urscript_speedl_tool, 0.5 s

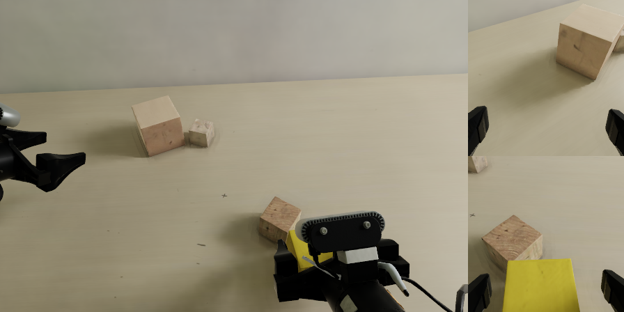R 113 416 212, -10 57 82, 99 -1 13, 99. L -318 391 386, 45 49 75, 86 0 -51, 99. Camera 482, -1 73 68, 100 2 0

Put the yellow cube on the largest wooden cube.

speedl(in_tool([-0.025, -0.002, 0.018, 0.00, 0.00, 0.00]), a=5) # right
rq_move(1) # right
speedl(in_tool([0.000, 0.000, 0.000, 0.00, 0.00, 0.00]), a=5) # left
rq_move(0) # left
